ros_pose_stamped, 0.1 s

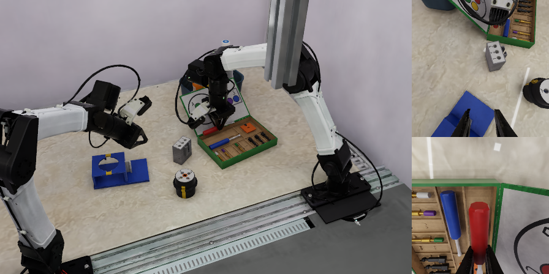R 341 -176 61, 1 -3 -100, 98 19 0, 15. L 279 93 142, 29 -62 -73, -91 -43 1, 26. Camera -643 245 909, 72 -27 -64, -36 -93 -1
right_pose: {position: {x: 0.3412, y: -0.1757, z: 0.0608}, orientation: {x: 0.636, y: 0.772, z: -0.010, w: 0.014}}
right_gripper: {position: 0.0150}
left_pose: {position: {x: 0.2789, y: 0.0929, z: 0.1416}, orientation: {x: 0.785, y: -0.498, z: 0.309, w: 0.200}}
left_gripper: {position: 0.0262}

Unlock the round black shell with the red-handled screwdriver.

right_pose: {position: {x: 0.3403, y: -0.1754, z: 0.0628}, orientation: {x: 0.636, y: 0.771, z: -0.014, w: 0.011}}
right_gripper: {position: 0.0000}
left_pose: {position: {x: 0.2784, y: 0.0929, z: 0.1410}, orientation: {x: 0.786, y: -0.497, z: 0.308, w: 0.199}}
left_gripper: {position: 0.0259}
